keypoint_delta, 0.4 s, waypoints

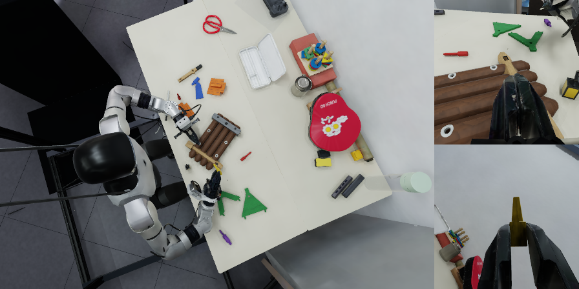R 3 852 59, 25 -55 80, 16 -79 -59, 14. L -79 961 190, 60 17 -78, -79 0 -61, 0. Camera 1040, 0 98 19, 100 0 0

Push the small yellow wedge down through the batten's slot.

R509478503481533517469551542 L500500500
